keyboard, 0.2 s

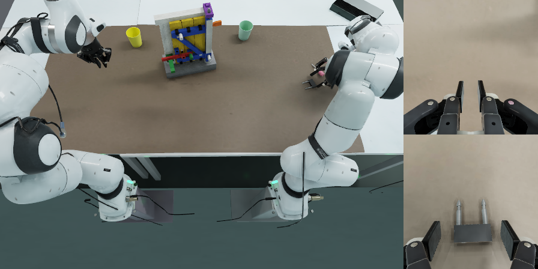R 582 1001 739, -63 76 -17, -25 1 97, 73. L -426 799 674, -1 100 9, 100 0 8, 22. Camera 1034, 0 92 40, 100 0 0

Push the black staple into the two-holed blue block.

R> f3 s1
